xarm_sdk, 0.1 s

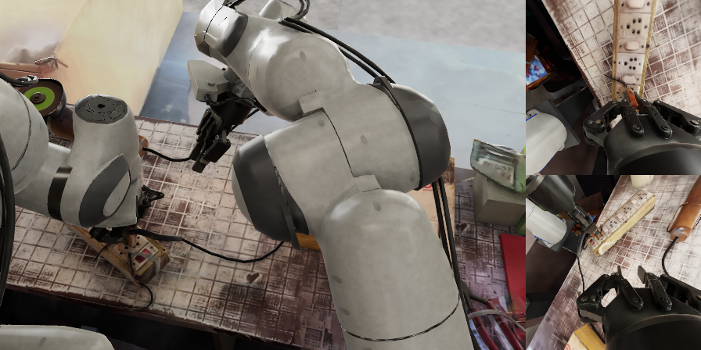R 499 177 110, -50 43 -75, 85 40 -34, 40. L 326 268 83, -4 10 -99, 90 -44 -8, 18. Camera -96 -72 953, 57 11 -82, 19 -98 0
right.set_servo_cartesian([498.8, 176.5, 109.5, -155.5, -34.7, 100.7])
right.set_gripper_position(385)
left.set_servo_cartesian([326.3, 267.5, 83.1, -175.5, -4.1, 63.7])
left.set_gripper_position(179)

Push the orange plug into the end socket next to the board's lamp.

right.set_gripper_position(386)
left.set_servo_cartesian([323.1, 267.4, 81.9, -176.2, -4.4, 63.5])
left.set_gripper_position(0)
